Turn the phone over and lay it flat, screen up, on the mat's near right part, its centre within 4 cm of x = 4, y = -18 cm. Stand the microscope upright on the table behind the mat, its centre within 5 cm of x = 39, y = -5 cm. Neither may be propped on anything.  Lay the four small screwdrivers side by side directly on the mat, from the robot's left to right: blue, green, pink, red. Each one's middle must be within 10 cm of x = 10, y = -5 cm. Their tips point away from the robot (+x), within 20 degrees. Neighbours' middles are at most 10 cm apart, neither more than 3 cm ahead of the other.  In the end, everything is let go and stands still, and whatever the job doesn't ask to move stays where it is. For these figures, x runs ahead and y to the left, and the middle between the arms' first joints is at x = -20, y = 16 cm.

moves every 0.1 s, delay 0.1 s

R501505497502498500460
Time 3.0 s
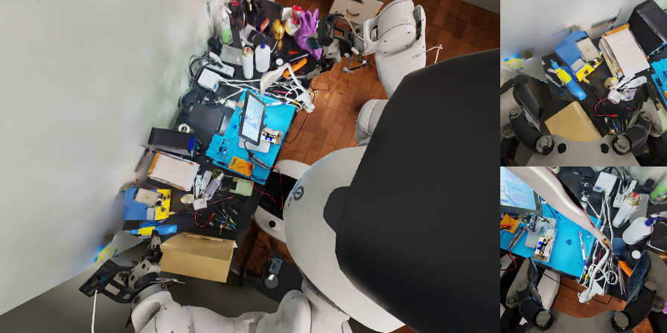C584 R546645362419558510507494600121e636646300 L411641206441558557569499572120e503647135

R502510493505497501460
R502512491505496501460e508495481
R502511491505496501460e512490482
R504511492503497499460
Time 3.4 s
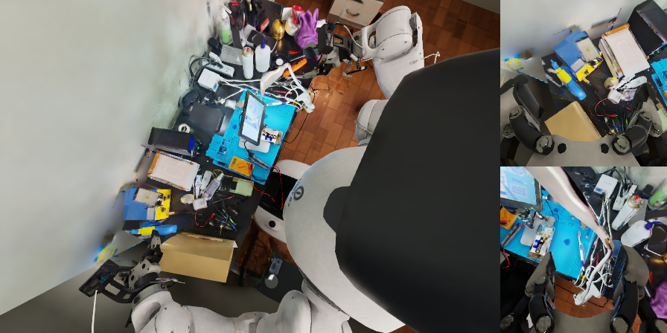C584 R546648360418556510503487599071e637646296 L411641206441558557569499572120e503647135

R503511492503497500468
R502511492505496501484
R502512491505496501495e501499483
R501511491505496501500e519476485
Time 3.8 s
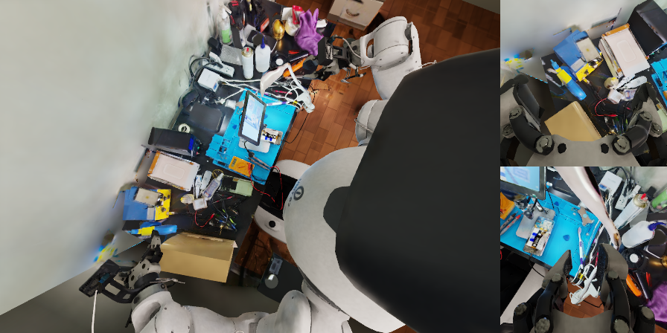C584 R547653357417556509498480598033e639645290 L411641206441558557569499572120e503647135

R503514490504496500500
R505515489503496499500
R505515489504495499500e520462493
R504514489504495499500e515469494
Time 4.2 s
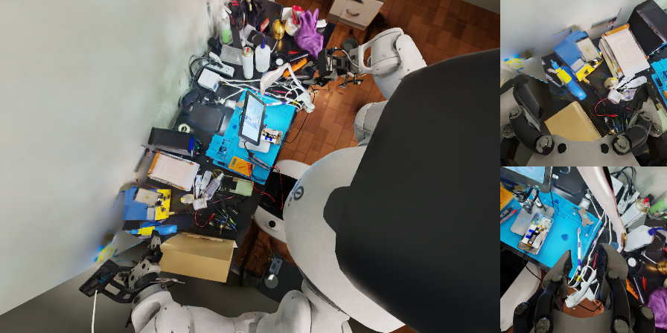C584 R548657354416553509493473596032e646634285 L411641206441558557569499572120e503647135

R504515489504495499500
R503514490505496500500
R503513490505496501500e503490491
R502511490504496501500e504490493
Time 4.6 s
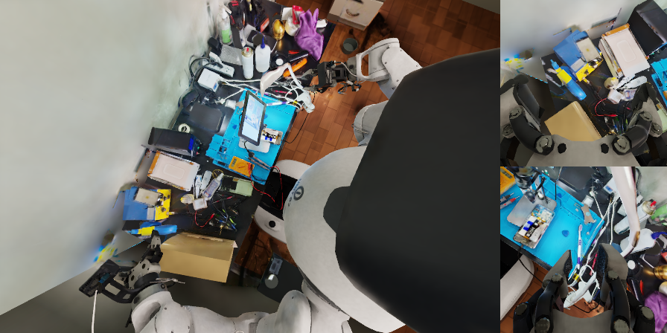C584 R549662351415552508487465593032e649627282 L411641206441558557569499572120e503647135

R503512491503496500500
R503512492504497500500
R503512492505497501500e501494491
R502512491505496502500e505485495
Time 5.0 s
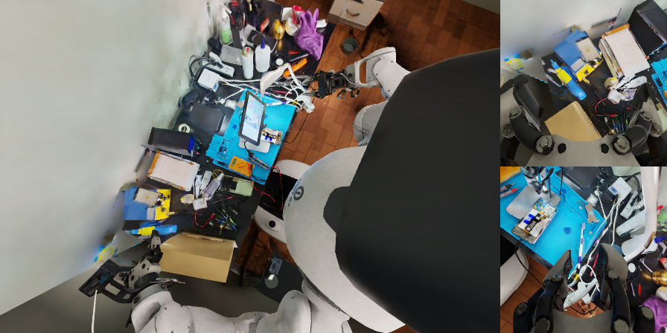C584 R550666348414551507482459589032e649626279 L411641206441558557569499572120e503647135

R504514489505496500500
R503512491504497500500
R502511491504497501500e507480503
R502512491505496501500e508477506
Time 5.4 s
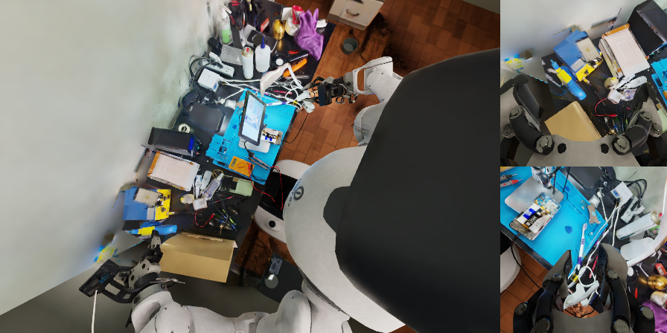C584 R551670345413549507479451585032e651622277 L411641206441558557569499572120e503647135

R505516488504496499500
R503514490505497500500
R503513491505497500500
R503511492504497500500
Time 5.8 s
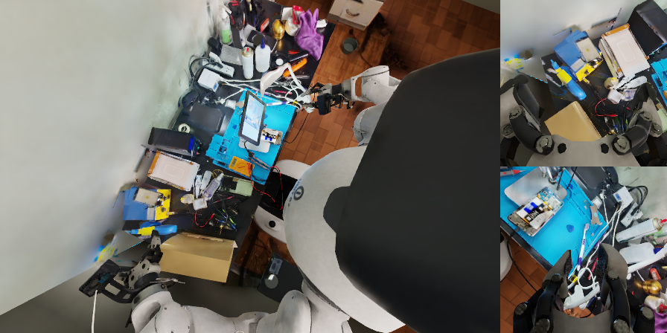C584 R551675341412548506475444579032e652617277 L411641206441558557569499572120e503647135

R502511492504497501500
R502512492505497501500e496509488
R502514491506497501500e494511485
R501512492506498502500
